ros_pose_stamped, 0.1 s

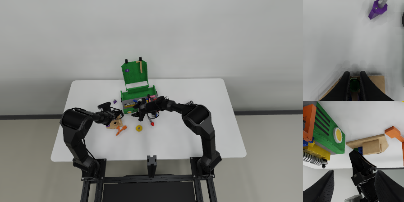R 311 86 105, 10 76 -65, -99 13 0, 48. L 329 239 28, 50 9 -86, 33 -94 10, 9. Camera -126 -9 991, 50 -1 -87, -2 -100 1
right_pose: {position: {x: 0.3108, y: 0.0856, z: 0.1050}, orientation: {x: -0.598, y: 0.682, z: 0.277, w: 0.317}}
right_gripper: {position: 0.0478}
left_pose: {position: {x: 0.3288, y: 0.2387, z: 0.0285}, orientation: {x: 0.948, y: 0.177, z: 0.265, w: 0.001}}
left_gripper: {position: 0.0092}

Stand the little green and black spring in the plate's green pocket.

right_pose: {position: {x: 0.3107, y: 0.0856, z: 0.1050}, orientation: {x: -0.598, y: 0.682, z: 0.277, w: 0.317}}
right_gripper: {position: 0.0497}
left_pose: {position: {x: 0.3324, y: 0.2396, z: 0.0344}, orientation: {x: 0.945, y: 0.174, z: 0.278, w: -0.001}}
left_gripper: {position: 0.0000}
